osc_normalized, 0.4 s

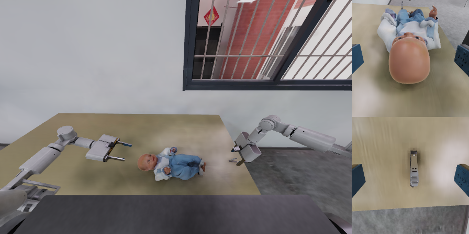R 412 -419 74, 0 11 -99, 100 -7 -1, 93. L 400 320 168, -6 -94 -32, -100 4 6, 94. Base. Camera 56 -1 739, 77 0 -64, 0 -100 -1

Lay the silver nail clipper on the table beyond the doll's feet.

[0.029, -0.049, 0.012, -0.044, -0.020, -0.006, -1.00, 0.000, 0.000, 0.000, 0.000, 0.000, 0.000, -1.00, 0.000, 0.000, 0.000]
